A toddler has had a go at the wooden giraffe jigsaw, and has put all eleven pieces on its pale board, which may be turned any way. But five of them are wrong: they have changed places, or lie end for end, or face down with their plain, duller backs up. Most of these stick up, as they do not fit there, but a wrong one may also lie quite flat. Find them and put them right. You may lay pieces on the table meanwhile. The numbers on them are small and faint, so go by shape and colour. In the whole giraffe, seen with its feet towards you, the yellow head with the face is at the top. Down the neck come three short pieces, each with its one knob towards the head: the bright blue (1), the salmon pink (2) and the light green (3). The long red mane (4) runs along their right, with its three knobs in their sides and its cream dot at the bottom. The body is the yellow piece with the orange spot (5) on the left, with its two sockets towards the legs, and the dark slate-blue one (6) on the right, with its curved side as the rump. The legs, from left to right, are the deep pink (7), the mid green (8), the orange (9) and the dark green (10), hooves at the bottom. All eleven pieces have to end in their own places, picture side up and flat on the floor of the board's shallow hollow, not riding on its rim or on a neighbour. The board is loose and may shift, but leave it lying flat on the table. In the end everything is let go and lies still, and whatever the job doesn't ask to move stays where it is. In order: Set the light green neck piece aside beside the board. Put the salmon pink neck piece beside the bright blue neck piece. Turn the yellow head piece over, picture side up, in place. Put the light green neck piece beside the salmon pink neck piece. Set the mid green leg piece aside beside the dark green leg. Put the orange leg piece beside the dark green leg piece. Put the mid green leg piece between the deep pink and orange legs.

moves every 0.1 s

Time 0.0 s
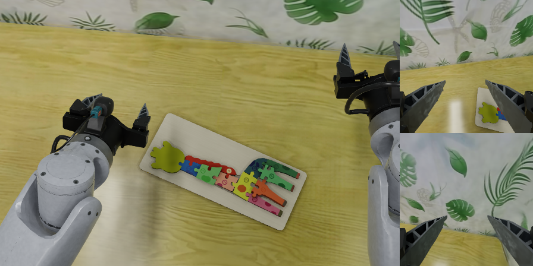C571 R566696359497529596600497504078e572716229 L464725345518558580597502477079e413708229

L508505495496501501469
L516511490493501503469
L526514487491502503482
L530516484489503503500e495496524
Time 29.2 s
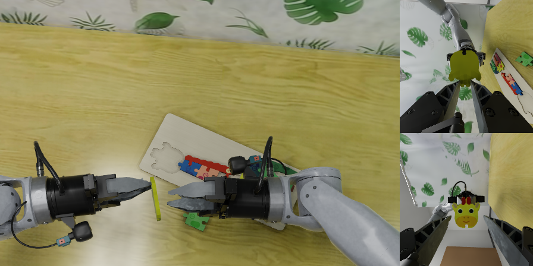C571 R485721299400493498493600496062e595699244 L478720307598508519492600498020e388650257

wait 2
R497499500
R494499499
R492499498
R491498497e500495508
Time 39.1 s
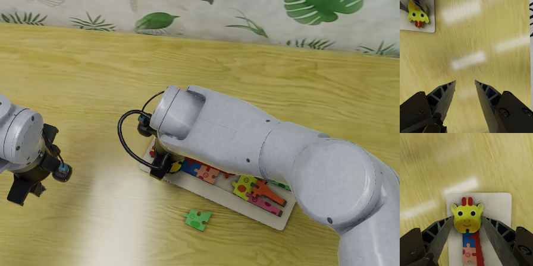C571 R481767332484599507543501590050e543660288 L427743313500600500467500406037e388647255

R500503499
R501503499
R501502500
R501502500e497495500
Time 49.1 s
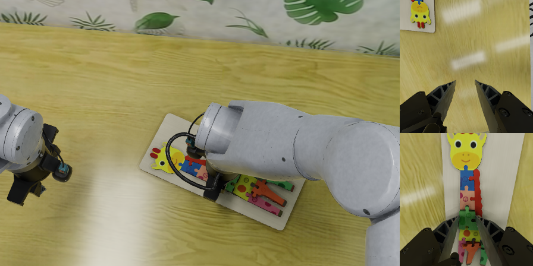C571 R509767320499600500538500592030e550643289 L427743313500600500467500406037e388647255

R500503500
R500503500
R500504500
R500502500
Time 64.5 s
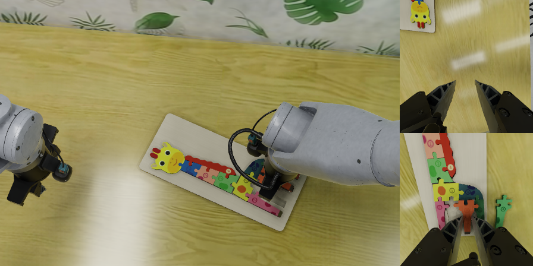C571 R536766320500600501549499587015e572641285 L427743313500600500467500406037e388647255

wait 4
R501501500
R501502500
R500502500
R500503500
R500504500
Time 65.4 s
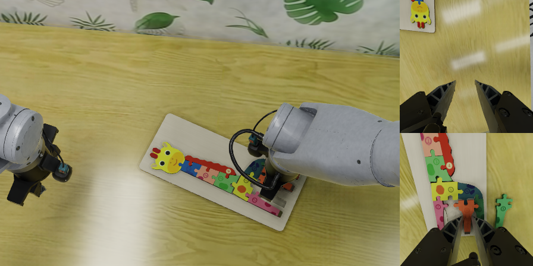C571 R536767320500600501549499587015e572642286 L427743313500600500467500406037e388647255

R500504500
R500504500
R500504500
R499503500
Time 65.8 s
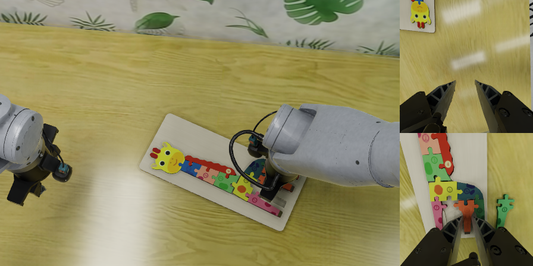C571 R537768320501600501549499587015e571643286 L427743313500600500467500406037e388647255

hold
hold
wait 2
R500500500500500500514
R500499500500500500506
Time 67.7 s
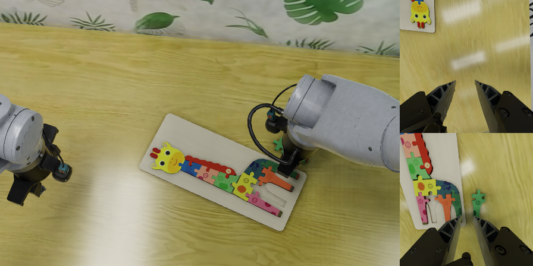C571 R545762330500600500550500586020e572640285 L427743313500600500467500406037e388647255

R507504508500501500500
R505507505
R504508504
R503507503
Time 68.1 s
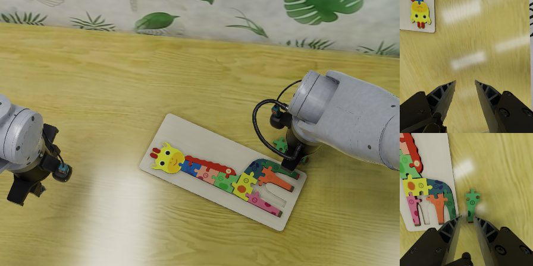C571 R546764333500600500551500586020e571643286 L427743313500600500467500406037e388647255

R503506504
R504506504
R504506503e502509500
R502504501
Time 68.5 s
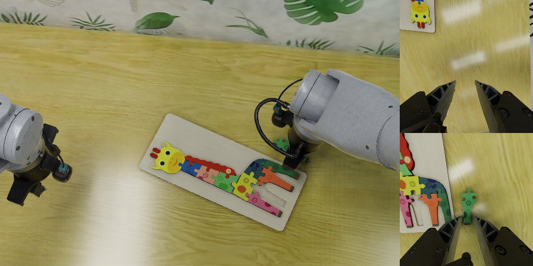C571 R548766334500600500550500586020e571645286 L427743313500600500467500406037e388647255

hold
hold
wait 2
R501503500
R501506500
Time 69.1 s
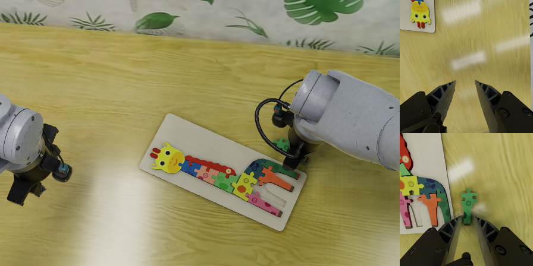C571 R548767334500600500551500586020e571646286 L427743313500600500467500406037e388647255

R500506500
R499505500
R499505500
R499503500
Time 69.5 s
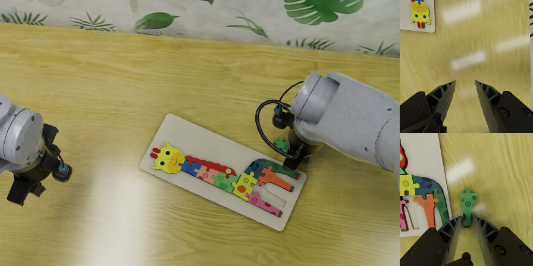C571 R548769334500600500551500586020e571648286 L427743313500600500467500406037e388647255

hold
hold
hold
hold
hold
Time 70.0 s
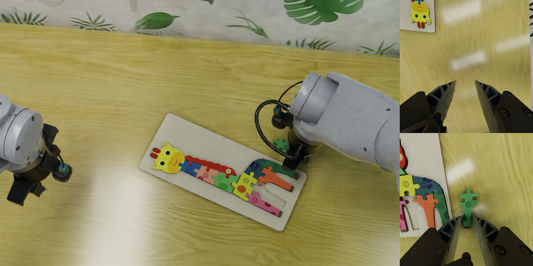C571 R548769334500600500551500586020e571648286 L427743313500600500467500406037e388647255

hold
hold
R500500500500501500487
R500500500500501500487
R500500500500501500494
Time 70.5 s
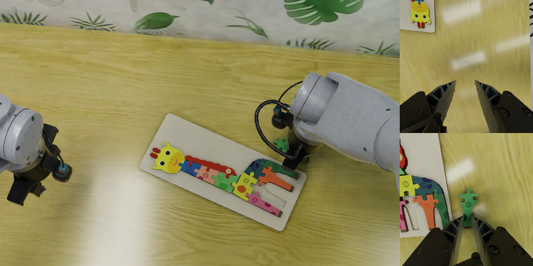C571 R548769334500600500551500586013e571648286 L427743313500600500467500406037e388647255

R500500500500500500495
R500500500500500500495
R500500500500500500495
R500498500
R500495500
R497488494
R494481489
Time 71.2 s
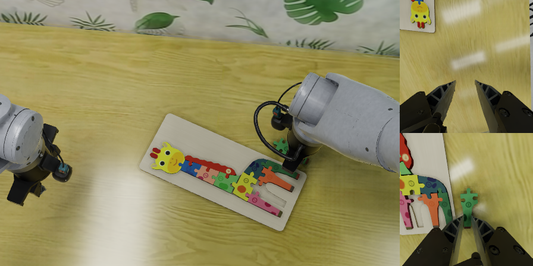C571 R547767332500600500551500586013e572645286 L427743313500600500467500406037e388647255

R488482480
R485486473500499501490
R486490472
R487494475
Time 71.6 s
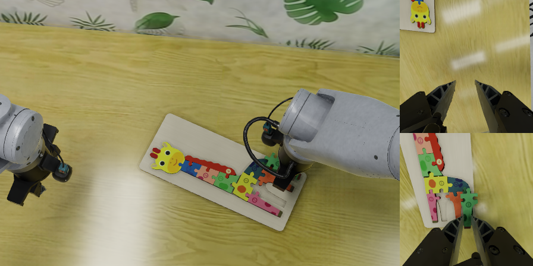C571 R542762322500600500550500586012e575639284 L427743313500600500467500406037e388647255

R487497477500499500490
R488499478
R491499482
R495499489
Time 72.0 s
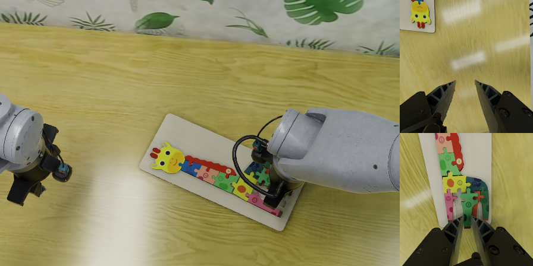C571 R537762315500600500550500587012e576638283 L427743313500600500467500406037e388647255

R496502493
R496504495
R496505493
R496505493500499501490
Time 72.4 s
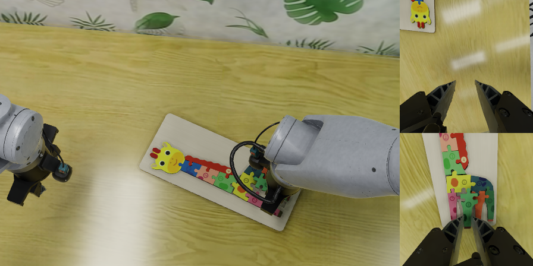C571 R536764313500600500550500587012e577639283 L427743313500600500467500406037e388647255

R496505493
R497504495
R498503497
R498503499
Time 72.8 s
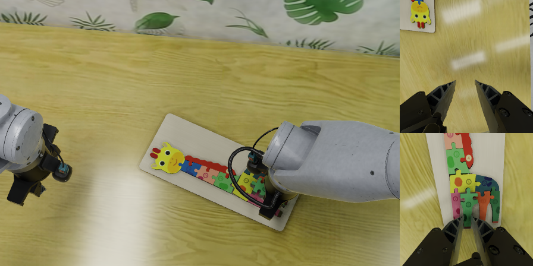C571 R535765311500600500549500587012e577640284 L427743313500600500467500406037e388647255

R499503500
R499503500
R499502500
hold
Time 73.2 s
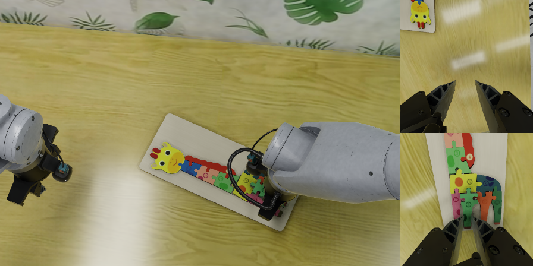C571 R535766311499600500549501587012e576641284 L427743313500600500467500406037e388647255

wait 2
R500501500
R500502500
R500503500
R500503500
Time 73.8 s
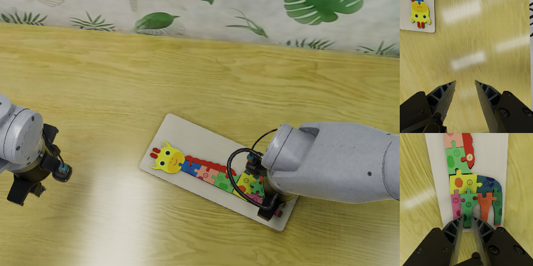C571 R535767311499600500549500587012e576641284 L427743313500600500467500406037e388647255

R500503499
R500503499
R501504500
R501504500
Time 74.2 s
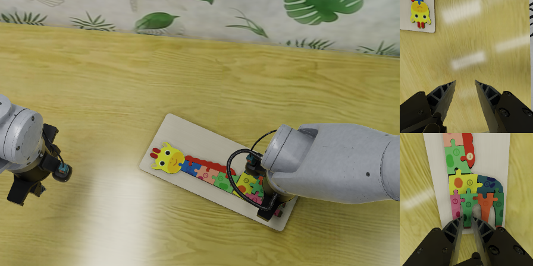C571 R535768311499600500549500587012e576642284 L427743313500600500467500406037e388647255

R501502499
R500501499
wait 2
R501500500500501499514
R501499500500501499507
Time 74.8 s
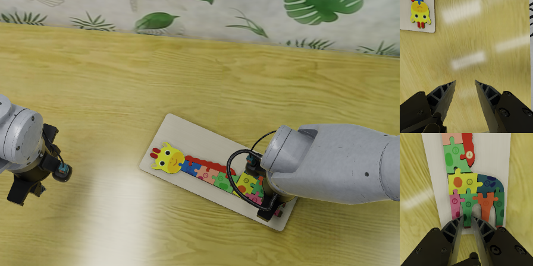C571 R535769311500600500550500587017e576642284 L427743313500600500467500406037e388647255

R500496500
R499492500
R499494500
R500497501
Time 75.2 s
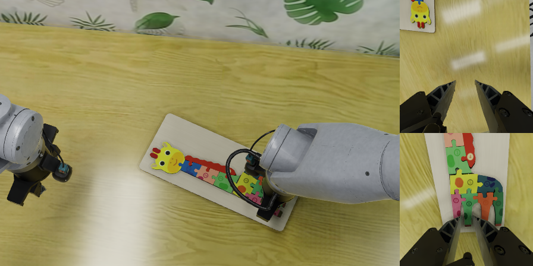C571 R535767311500600500549500587019e576641284 L427743313500600500467500406037e388647255

hold
hold
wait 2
R503488503500500500540
R505478506500500500540
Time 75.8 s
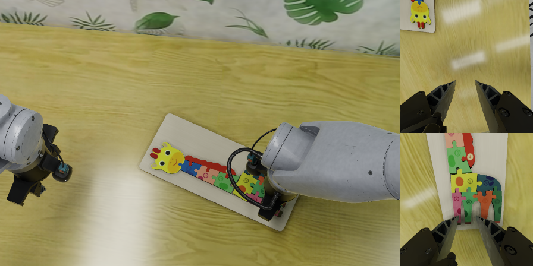C571 R536764311500600499549501587042e577639283 L427743313500600500467500406037e388647255

R516469521501500500540
R525465532501500500526
R529471536502501500513
R526479531
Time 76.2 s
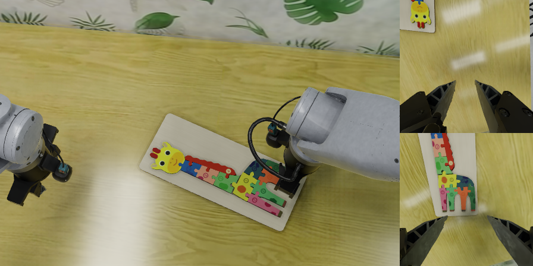C571 R544753321499600499549501587077e579631281 L427743313500600500467500406037e388647255

R524484527
R517489520
R517489520
R520488523
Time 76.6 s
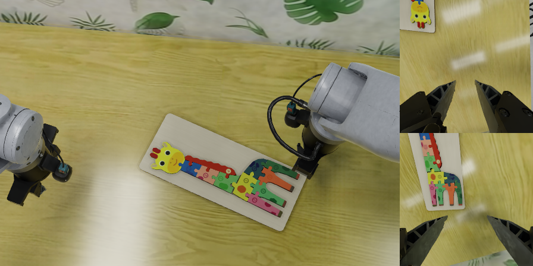C571 R551748327499600499549501587077e580630280 L427743313500600500467500406037e388647255

R524485529
R517490520
R516490519
R516489520
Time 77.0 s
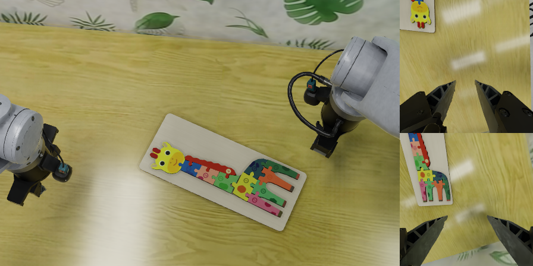C571 R559743337499600500549501587077e579629280 L427743313500600500467500406037e388647255

R517489521
R514492516
R511495511
R511490513
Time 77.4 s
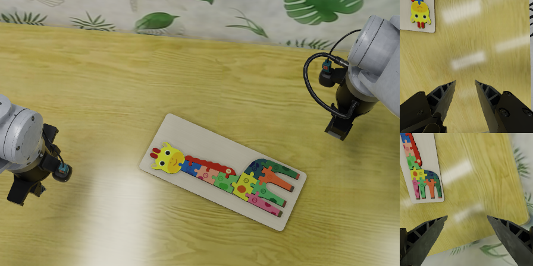C571 R565739343499600500550500587077e578629281 L427743313500600500467500406037e388647255

R513483515
R509488511
R504496505
hold
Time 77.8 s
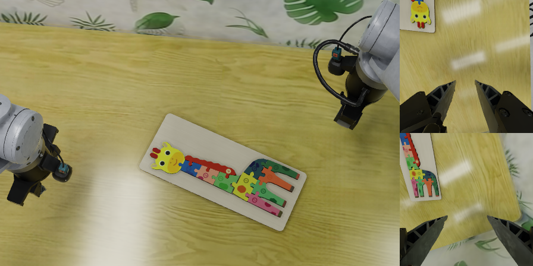C571 R568735346499600500550500587077e578629281 L427743313500600500467500406037e388647255

hold
hold
hold
hold
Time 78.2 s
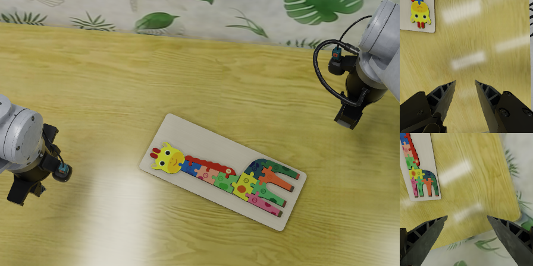C571 R568735346500600500550500587077e577629281 L427743313500600500467500406037e388647255

hold
hold
hold
hold
